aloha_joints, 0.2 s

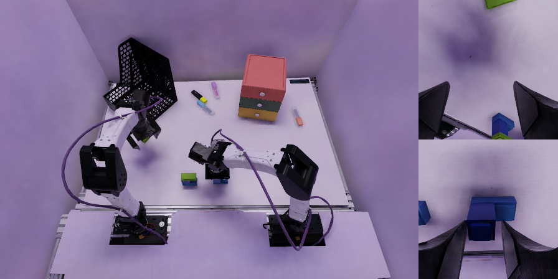R joints 62 105 76 -52 18 61, 182 -4 50, 33 -2 -94, -1 -100 2, 43. L joints -5 96 78 -61 -14 -43, 319 297 113, 20 23 -95, 65 -76 -5, 82. Camera -185 8 952, 52 2 -86, 0 -100 -2
[-0.083, 1.673, 1.365, -1.072, -0.240, -0.749, 1.00, 1.081, 1.841, 1.322, -0.909, 0.305, 1.072, 0.53]

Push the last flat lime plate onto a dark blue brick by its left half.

[-0.038, 1.774, 1.428, -0.966, -0.199, -0.634, 1.00, 1.079, 1.822, 1.362, -0.954, 0.296, 1.063, 0.53]
